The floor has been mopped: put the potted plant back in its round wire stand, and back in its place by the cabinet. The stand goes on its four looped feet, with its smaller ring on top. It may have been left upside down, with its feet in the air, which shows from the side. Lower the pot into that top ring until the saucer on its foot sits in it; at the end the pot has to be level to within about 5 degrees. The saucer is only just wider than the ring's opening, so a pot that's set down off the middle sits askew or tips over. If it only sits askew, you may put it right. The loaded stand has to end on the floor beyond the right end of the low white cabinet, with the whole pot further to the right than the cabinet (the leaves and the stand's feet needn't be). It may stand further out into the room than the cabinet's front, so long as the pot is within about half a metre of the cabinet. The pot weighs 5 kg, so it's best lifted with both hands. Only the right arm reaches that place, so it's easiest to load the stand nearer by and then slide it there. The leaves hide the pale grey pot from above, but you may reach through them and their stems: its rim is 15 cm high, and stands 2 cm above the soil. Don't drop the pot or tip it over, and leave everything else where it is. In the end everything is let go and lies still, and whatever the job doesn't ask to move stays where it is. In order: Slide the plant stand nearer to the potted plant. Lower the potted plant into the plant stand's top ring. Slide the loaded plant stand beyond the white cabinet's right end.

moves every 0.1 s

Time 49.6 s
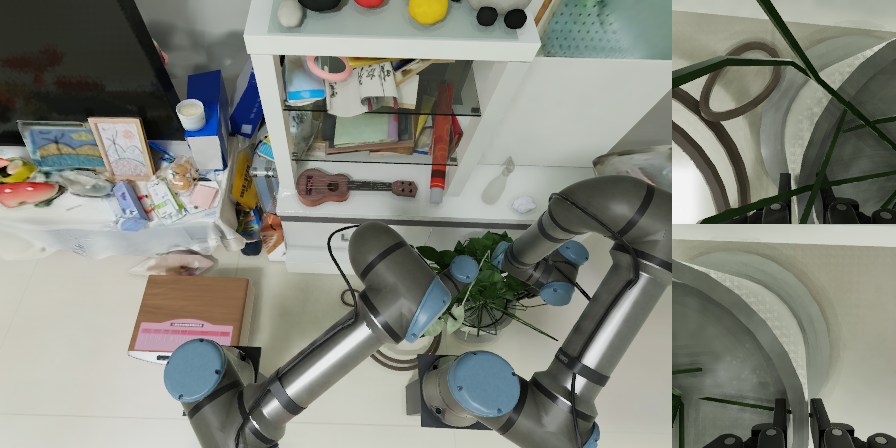C562 R651823347481597487598519502019 L604824345520598500598480503019

L501498501
L501498501
L501498501
L501498501
L501498501
L501498501
L501498501
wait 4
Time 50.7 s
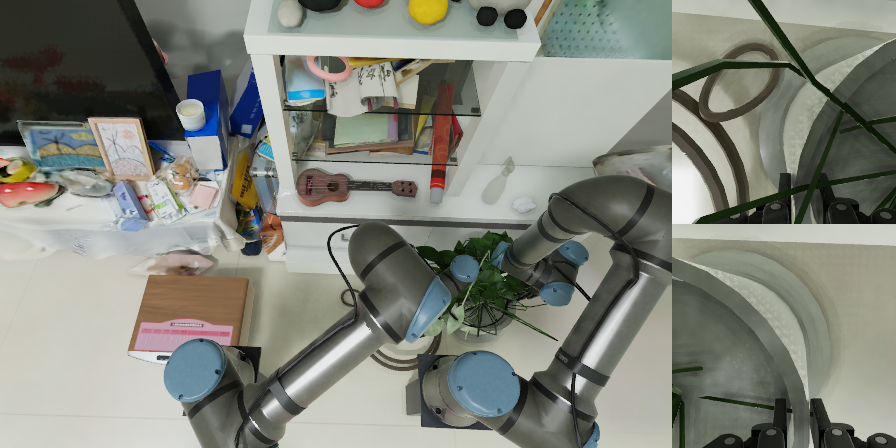C562 R651823346481597487598519502019 L604824345520598500598480503019

R500500500500500500481 L500500500500500500481
R500500500500500500481 L500500500500500500481
R500500500500500500482 L500500500500500500481
R501500500500500500485 L500500500500500500484
